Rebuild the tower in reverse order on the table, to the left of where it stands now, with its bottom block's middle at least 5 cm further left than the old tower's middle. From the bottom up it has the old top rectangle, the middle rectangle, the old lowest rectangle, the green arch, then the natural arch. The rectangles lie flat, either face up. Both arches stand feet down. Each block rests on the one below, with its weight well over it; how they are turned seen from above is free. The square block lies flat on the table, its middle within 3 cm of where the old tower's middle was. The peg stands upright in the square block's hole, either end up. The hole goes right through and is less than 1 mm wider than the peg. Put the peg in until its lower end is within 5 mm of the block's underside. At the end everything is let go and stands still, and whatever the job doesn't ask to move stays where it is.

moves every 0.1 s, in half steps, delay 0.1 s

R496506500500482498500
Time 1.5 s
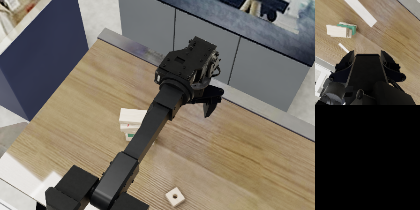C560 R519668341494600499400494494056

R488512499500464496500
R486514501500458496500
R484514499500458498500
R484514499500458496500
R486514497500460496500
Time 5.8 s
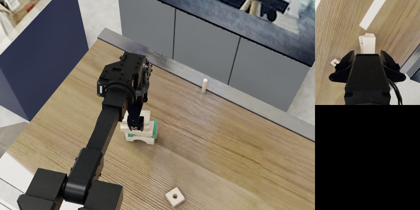C560 R498684348500600501491501400056

R496518502
R496518502
R496518500
R496522498496504500500
R496522498494504499500
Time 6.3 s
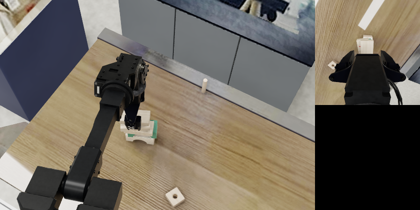C560 R497686350500600503491503400056

R496516500
R498510500
R500506500
R500506498
R500506500
R500506500
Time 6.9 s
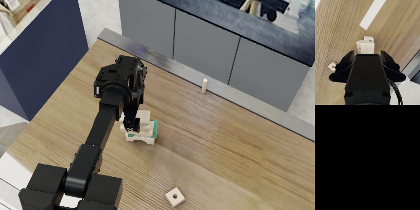C560 R496688349501600501491501400056

R500504500
hold
hold
hold
R500496500502500500495
R500494500504500500495
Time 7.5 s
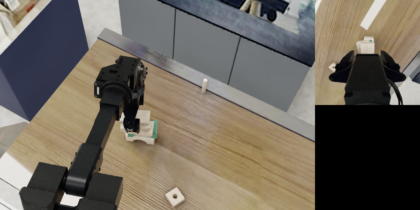C560 R496688349501600500489500401055

R500494500502500500490
R500496498500500500490
R500496498500500500490
R500498500500500500490
R500498500500500500490
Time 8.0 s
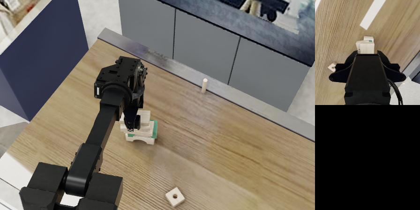C560 R496688349501600500489501401039

R500496498500500500490
R492478501500500500490
R482462504500502500490
R459452510500500500490
R440446519504498500495
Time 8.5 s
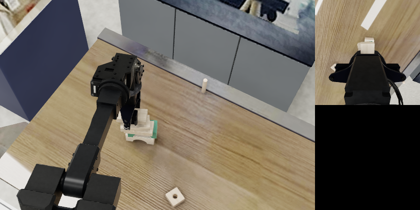C560 R494685350500600499488499401027

R428476522504496500495
R426502522504496500495
R440514517502496500505
R465538509
R484562505498498500500
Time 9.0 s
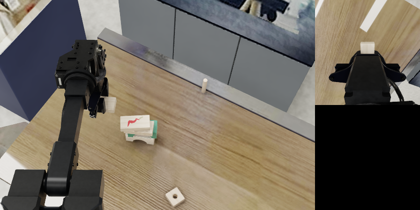C560 R479682354500600502489502401027

R492574497
R496558496
R498548496
R498546500
R500548498
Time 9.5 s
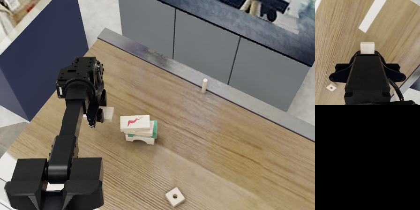C560 R478695354500600502489502401027

R500540498
R500530496
R500522498
R500520500
R500520500
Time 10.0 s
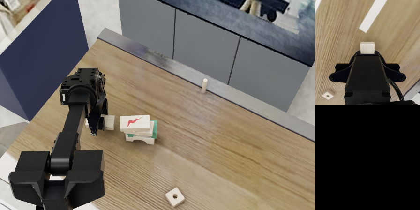C560 R478702354500600501489501401027

R500520498
R500520498
R500520498
R500514500
R500508500
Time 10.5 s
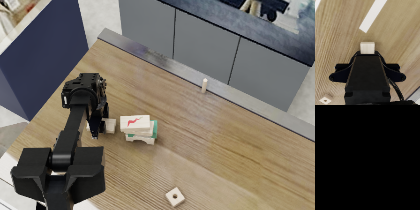C560 R478706354500600501489501401027

R500506500
hold
hold
hold
hold
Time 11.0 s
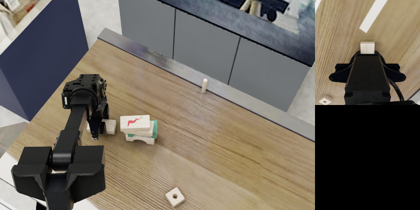C560 R478707354501600501489501401027

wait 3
R504504500
R508510503500502500500
R510512503
R514514501500504500500
R512508503
R508504501
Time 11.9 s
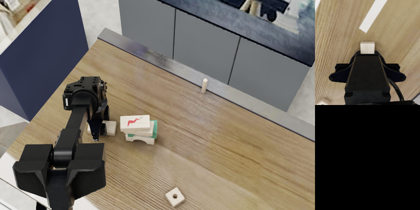C560 R478710355501600501489501401027

R506502501
R504502500
hold
R504502500
hold
R502496498500500500530
R499490494498500500530
R498474500500500500518
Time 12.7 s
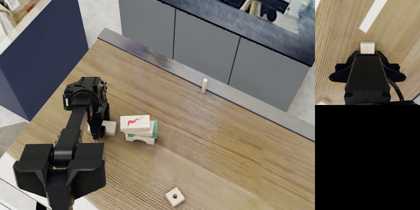C560 R478710355501600501489501401038

R500460504
R502442502502494500500
R506426503504490500500
R514408499504488500500
R522400496504486500500
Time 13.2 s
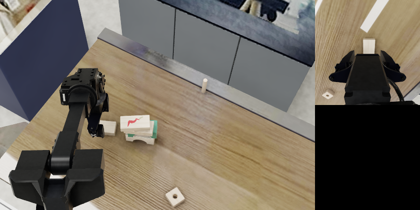C560 R478701354500600499492499400055

R547408488504488500500
R568418482504490500500
R568452480
R556480483504498500500
R544496484
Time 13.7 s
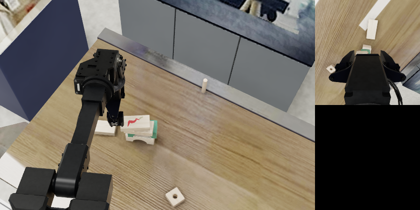C560 R488685351501600501501501400055

R533498485500498500500
R521494492
R512500495
R507506495
R507510495
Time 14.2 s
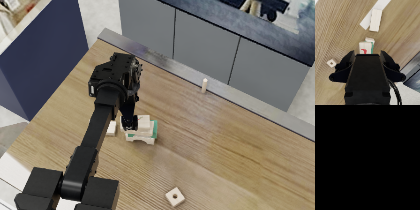C560 R494686349501600500503500400055

R508510495500496500500
R508512497
R506510497
R507508495
R505504494
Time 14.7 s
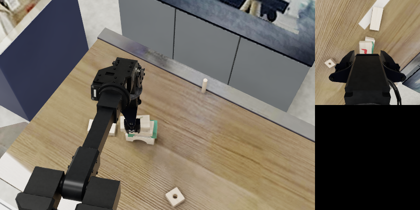C560 R495688349501600502504502400055

R504500496
R504500498
R504500498
R504500498
hold
hold
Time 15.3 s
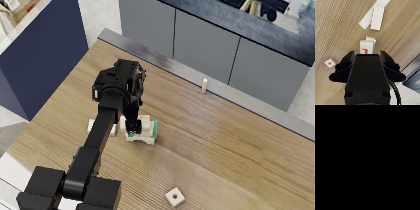C560 R496688348501600501504501400055

hold
hold
R500514500500500500495
R500532498498502500495
R500526498498502500490
R500512498498500500490
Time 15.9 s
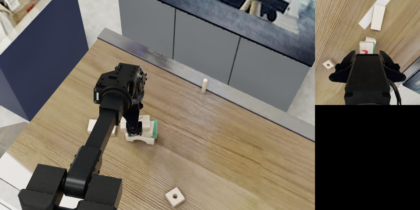C560 R496691348501600501504501400050

R500502500500500500490
R500500500500500500490
R500500500500502500490
R500500500500502500490
R483480507502502500490
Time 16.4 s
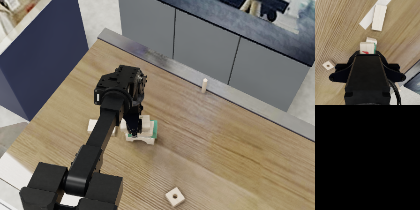C560 R496692348501600501504501400031

R467462513502502500490
R446456519502504500490
R434456524504508500495
R442470517502500500495
R444500517502500500495
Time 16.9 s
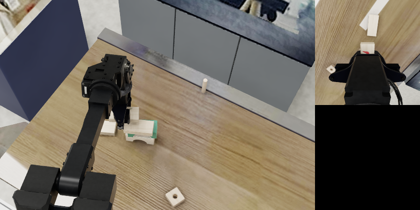C560 R490687351501600501498501400027

R440524521502508500505
R440528521502506500500
R457542512500502500500
R475544506500504500500
R484542499
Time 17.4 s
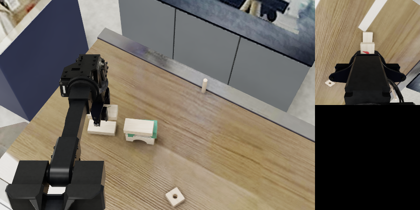C560 R480692354501600502493502400027

R486536497496504500500
R486528497
R488522497
R490520499
R492518499
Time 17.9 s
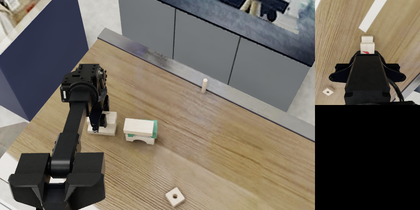C560 R479700355501600501490501401027

R492516499500502500500
R490516497
R492516499
R492510499
R492506497
